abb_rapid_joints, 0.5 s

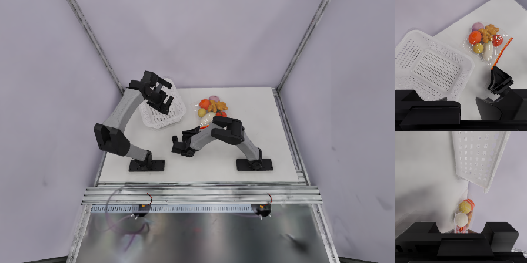R joints 82 123 66 -18 74 -19, 213 4 54, 96 -6 -28, 28 5 96, 36. L joints -17 75 75 -63 11 18, 250 209 204, 37 -31 -87, -62 -79 2, 74. Camera -339 -6 955, 51 2 -86, 0 -100 -2
T_ROB_R: MoveAbsJ [81.8,123.4,66.4,-18.0,73.6,-19.4], vmax, fine, tool0;
T_ROB_R: g_MoveTo 36.4;
T_ROB_L: MoveAbsJ [-17.1,74.6,75.0,-63.4,10.8,18.0], vmax, fine, tool0;
T_ROB_L: g_MoveTo 74.0;

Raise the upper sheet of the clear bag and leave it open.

T_ROB_R: MoveAbsJ [84.8,111.7,63.1,-35.9,63.5,8.9], vmax, fine, tool0;
T_ROB_R: g_MoveTo 0.0;
T_ROB_L: MoveAbsJ [-16.9,74.3,75.6,-62.2,10.8,18.2], vmax, fine, tool0;
